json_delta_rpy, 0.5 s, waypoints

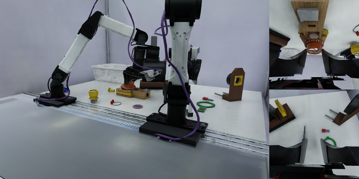R 344 -256 106, 90 -9 -43, -10 -99 0, 50. L 277 52 79, 9 19 -98, -99 13 -7, 57. Camera -598 -497 284, 83 50 -23, 51 -86 0

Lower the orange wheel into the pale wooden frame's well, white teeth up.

{"right": {"position": {"x": 0.1, "y": 0.5, "z": 0.6}, "rotation": {"roll": 0.4, "pitch": -0.2, "yaw": 0.6}, "grip": 0.59}, "left": {"position": {"x": 3.8, "y": -2.4, "z": -20.0}, "rotation": {"roll": -1.6, "pitch": 0.9, "yaw": 0.2}, "grip": 0.18}}
